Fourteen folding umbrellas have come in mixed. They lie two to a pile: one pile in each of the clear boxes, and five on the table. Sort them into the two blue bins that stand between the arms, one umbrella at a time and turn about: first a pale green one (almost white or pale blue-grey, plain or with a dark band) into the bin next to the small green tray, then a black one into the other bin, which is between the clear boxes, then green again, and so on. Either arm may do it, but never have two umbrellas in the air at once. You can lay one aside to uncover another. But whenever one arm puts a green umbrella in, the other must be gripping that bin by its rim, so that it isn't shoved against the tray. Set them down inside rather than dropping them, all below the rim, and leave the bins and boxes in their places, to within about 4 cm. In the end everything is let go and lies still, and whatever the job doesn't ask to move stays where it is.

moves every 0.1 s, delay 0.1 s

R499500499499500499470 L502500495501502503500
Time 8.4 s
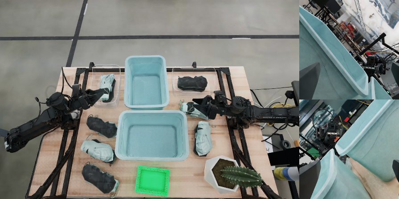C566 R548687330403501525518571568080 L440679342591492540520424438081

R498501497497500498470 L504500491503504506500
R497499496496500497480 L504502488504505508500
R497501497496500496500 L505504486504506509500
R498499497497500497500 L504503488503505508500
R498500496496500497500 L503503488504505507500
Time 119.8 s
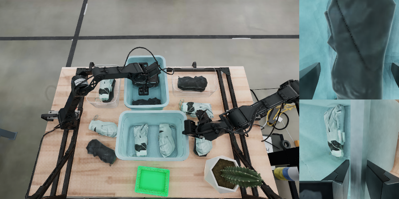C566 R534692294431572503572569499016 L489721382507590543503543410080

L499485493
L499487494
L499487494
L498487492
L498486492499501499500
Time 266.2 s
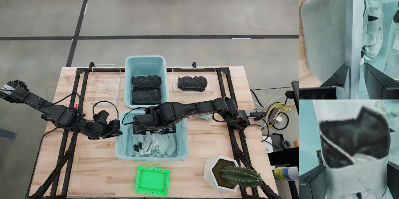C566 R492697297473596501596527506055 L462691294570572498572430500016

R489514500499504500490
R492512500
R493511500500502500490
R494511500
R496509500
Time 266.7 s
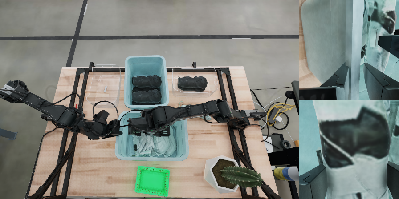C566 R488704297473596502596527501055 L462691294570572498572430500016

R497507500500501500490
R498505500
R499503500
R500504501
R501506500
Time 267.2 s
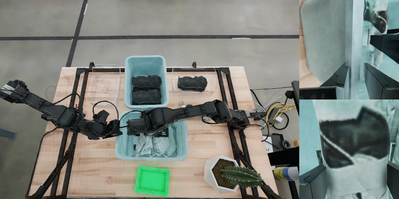C566 R488706297473596502596527500055 L462691294570572498572430500016

R501505500
R501505501
R500504501
R500502501
R500500500
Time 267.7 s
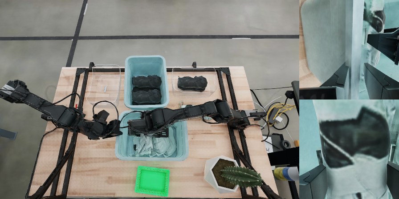C566 R488708297473596502596527500055 L462691293570572498572430500016

hold
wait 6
R500501500500500500519
R500501500500500500519
R503495500500501499517
R505488501
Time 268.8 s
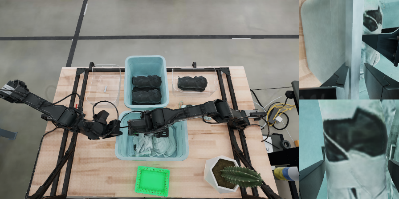C566 R488707297473596502596527500072 L462691293570572498572430500016

R511474503499499500500
R515465506500498500500
R524460516502491501500
R530463526504485501500
R528473529505484500507
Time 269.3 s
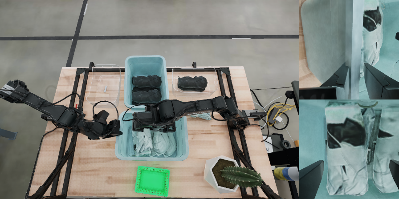C566 R497691302472596501596528510073 L462691293570572498572430500016

R524480526505486500507
R522484525504487500505
R521489526504487500500
R521492528504486501500
R519495525504487500500
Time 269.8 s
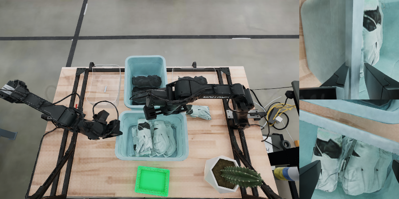C566 R508683315472596501590526535080 L462691294570572498572430500016

R519498526504487500500
R521501528504486500500
R519503527503488500500
R518504526504487501500
R520506527504487501500
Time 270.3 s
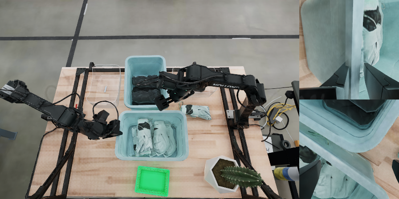C566 R518683328472596500580524555080 L462691294570572498572430500016

R519506527504487501500
R520507527504487500500
R521507527504487501500
R520508526504487501500
R520508525505487501500
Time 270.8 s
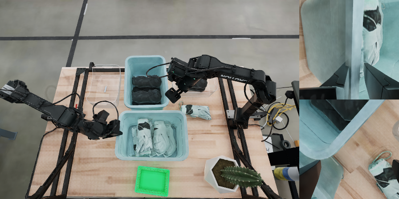C566 R528686342471596499565521573080 L462691294570572498572430500016

R521508525505486502500
R522510525504487501500
R522509525504487502500
R522510524505487502500
R522510524505488502500
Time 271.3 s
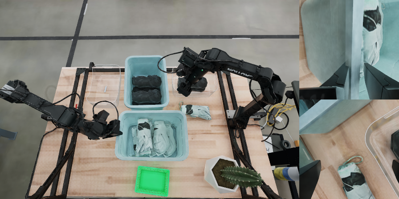C566 R540691354468595499546517587080 L462691294570572498572430500016

R522511524505487501500
R523511524505487501500
R523511522505487502500
R522511523505487503500
R522511521505488502500
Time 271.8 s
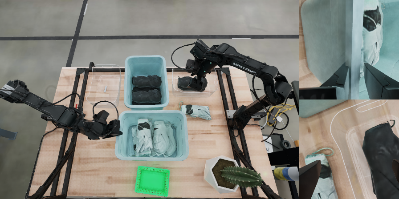C566 R551696365466594499525511596080 L462691294570572498572430500016

R520511519505489502500
R511506511503493501500
R509506508502495501500
R510506509502495501500
R511505509502495501500
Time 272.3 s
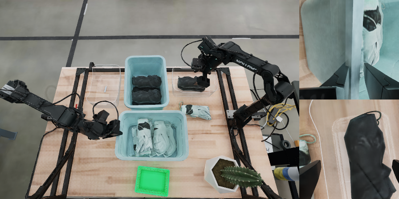C566 R559700371464593499513506599080 L462691294570572498572430500016

R508504507502495501500
R506503506501496501500
R506504505501497500500
R504503503
R504502502501498500500
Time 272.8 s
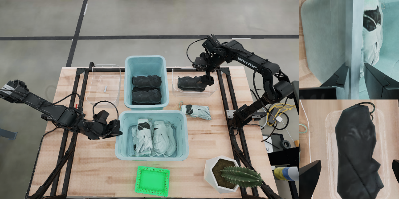C566 R562701374463593499506504600080 L462691294570572498572430500016

R504502502
R504501503501498501500
R504501504
R502502502
hold
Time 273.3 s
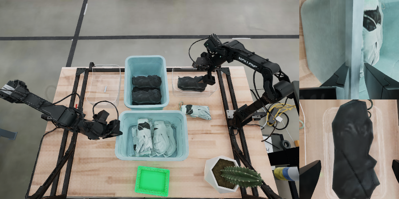C566 R564702376462593499504503600080 L462691294570572498572430500016

hold
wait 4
R494514500500499500500
R488527501500498500500
R489525501
R492526501
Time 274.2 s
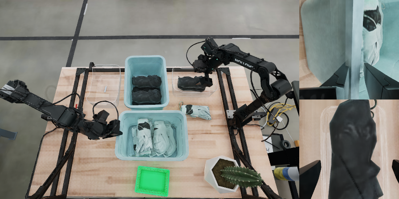C566 R560709376462592498501503600080 L462691294570572498572430500016

R494532500
R496523500
R498515500
R497513500
R498510500500500500460
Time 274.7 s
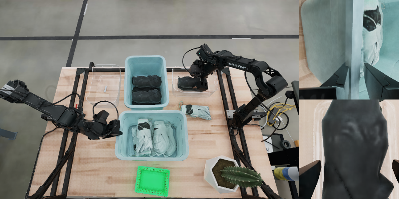C566 R559720376462592498502503600080 L462691294570572498572430500016

R500503500500500500460
R501501499499500500460
R500501499499500500460
R501494500500500500460
R502489500500500500460
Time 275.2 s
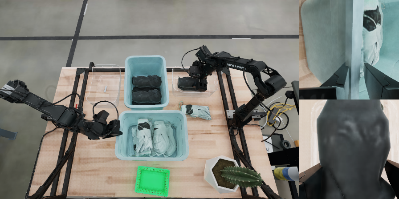C566 R558720376462592498502503600062 L462691294570572498572430500016

R503475501500500500460
R505465501
R493454500502500501490
R482450499503500502490
R471452499504500503490
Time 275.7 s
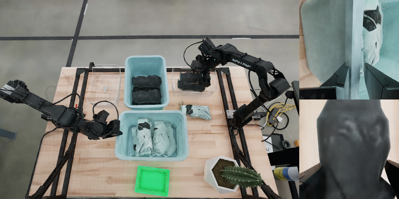C566 R556703376461592499501501600062 L462691294570572498572430500016

R469458498503499503490
R471467498503499503490
R475474497503499502490
R486487499
R496495500
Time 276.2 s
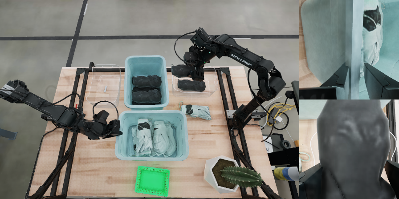C566 R543688375458591503500496600062 L462691294570572498572430500016

R500500501
hold
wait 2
R490492500501501501490
R480485499502501503490
R471481497503500503490
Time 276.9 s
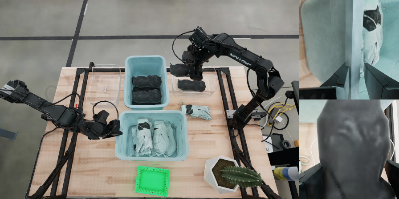C566 R540685375457590505501495600062 L462691294570572498572430500016

R468484497503500502490
R472488497
R470491497502500501490
R467492498503500502490
R463493496503499502490
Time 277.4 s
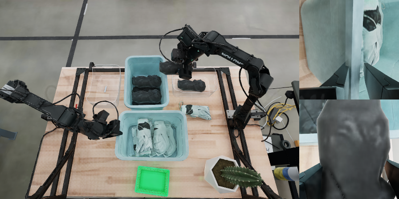C566 R524680374455589509500490600062 L462691294570572498572430500016

R476494497
R476497498502500501490
R470501499502500500490
R463500497503500501490
R475500497
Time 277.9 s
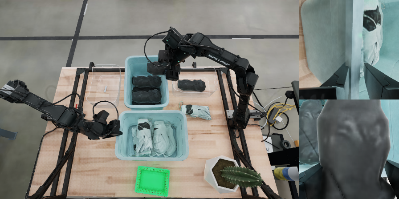C566 R508680372453588512499486599062 L462691294570572498572430500016

R478505499502500500490
R472511500
R468514500502500500490
R472521501502500499490
R478526505501500497490
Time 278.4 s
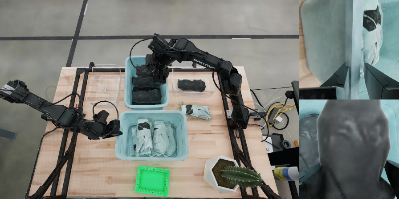C566 R495685372453587515498483598062 L462691294570572498572430500016

R487521505
R492523505499500497490
R494524507500500497490
R494526508500500496490
R497517504
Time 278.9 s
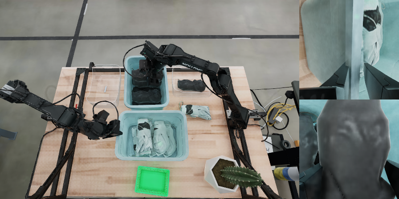C566 R491700375460590514497484599062 L462691294570572498572430500016

R499510505500500499490
R499511504499500499490
R499513505
R499510504500500499490
R499507502
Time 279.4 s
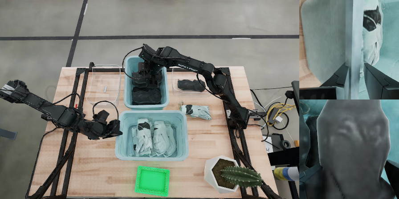C566 R490705377462591513497485599062 L462691294570572498572430500016

R499504502500500499490
R500505500
R501505501
R500506500
R500504500
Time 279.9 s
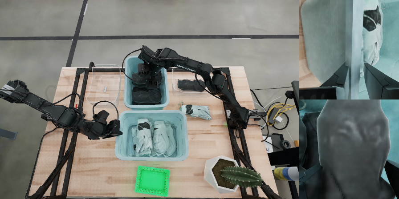C566 R490708377463592513497485599062 L462691294570572498572430500016

R501504502
R500503500
hold
hold
hold
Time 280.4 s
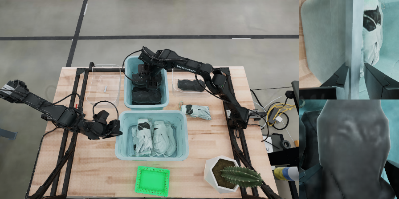C566 R490709377463592513497485599062 L462691294570572498572430500016

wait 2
R500499500500500500516
R500500500500500500516
R503494498500500500514
R506489498
R512477495
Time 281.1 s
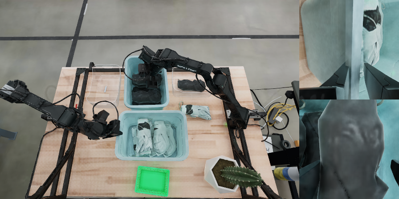C566 R491706377462592513497484599077 L462691293570572498572430500016

R518470493
R528466488499502498500
R535463484498503496500
R535473482498503495500
R532483482498503495500
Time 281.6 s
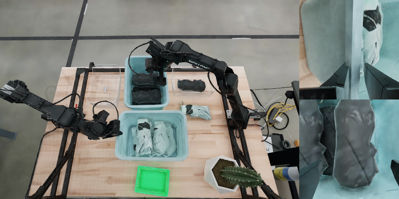C566 R504689371466593513499486599077 L462691293570572498572430500016

R531488484499503495500
R519493490499502497500
R520496489499503497500
R527499486499504495500
R534499483498504493500
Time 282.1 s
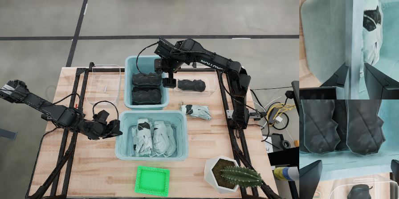C566 R516685364473595513503488599077 L462691293570572498572430500016

R520499489499502496500
R520507490499503495500
R526512485498503493500
R532515482498504492500
R520510489498503495500
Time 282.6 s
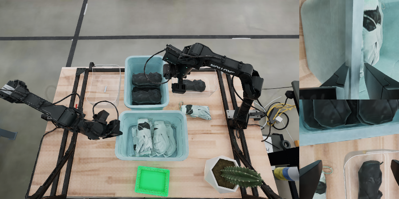C566 R529687357483598512506489599077 L462691293570572498572430500016

R519512489499503495500
R524515487499504494500
R529520483498504492500
R518512490499503495500
R517513489500502495500
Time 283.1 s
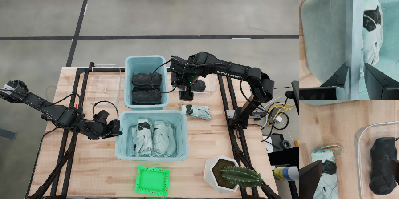C566 R540693350493599511511490599077 L462691293570572498572430500016

R522517486499503494500
R528523483498504492500
R518513490499503495500
R516514490500503496500
R520517486499503495500
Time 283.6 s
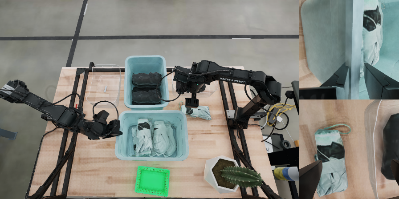C566 R549700344501599510515490598077 L462691293570572498572430500016

R523520484499503493500
R514512491499502496500
R510511491499502496500
R509511492500503496500
R510512491500502496500
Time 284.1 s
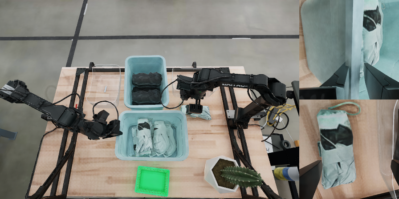C566 R556707338510599509518489598077 L462691293570572498572430500016

R507510493500502498500
R506508495500501498500
R505506495500501498500
R504505495500501498500
R503505497500501498500
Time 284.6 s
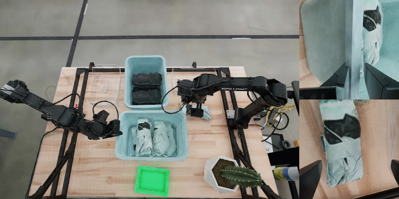C566 R559710336513599509519488597077 L462691293570572498572430500016

R503505497
R503505497499501498500
R503504497
R503504498
R502503498
